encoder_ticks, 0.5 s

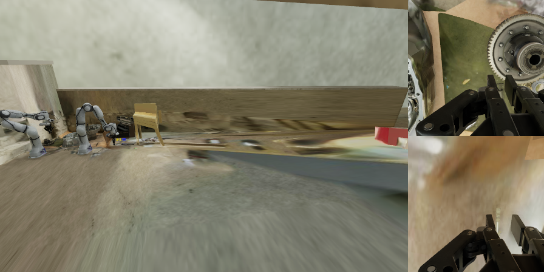R joints -70 11 0 -153 -6 157 16, 125 -668 27, -9 9 -99, 99 14 -7, 27. L joints -58 -54 54 -159 45 113 -41, 331 283 214, 0 0 -100, -1 100 0, 17. Camera -2819 -1555 1229, 92 -17 -36, -19 -98 0
1247,2168,2045,311,1976,3830,2234,27,1389,1436,2665,237,2565,3329,1581,17

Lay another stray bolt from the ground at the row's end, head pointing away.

1248,2196,2042,317,1968,3847,2242,27,1389,1436,2665,237,2565,3329,1581,17
